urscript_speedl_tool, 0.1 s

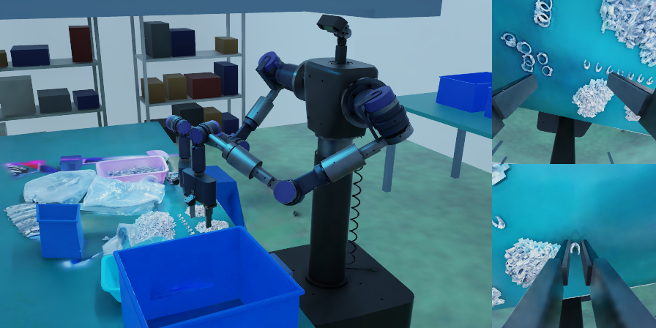R -243 843 1888, 0 100 1, -8 -1 100, 13. L -160 788 1593, 0 100 0, -63 0 78, 90. Camera 871, 0 34 94, 100 0 0

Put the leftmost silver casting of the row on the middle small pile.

speedl(in_tool([-0.147, -0.147, -0.045, 0.00, -0.02, -0.01]), a=5) # right
rq_move(249) # right
speedl(in_tool([0.000, 0.000, 0.000, 0.00, 0.00, 0.00]), a=5) # left
rq_move(2) # left
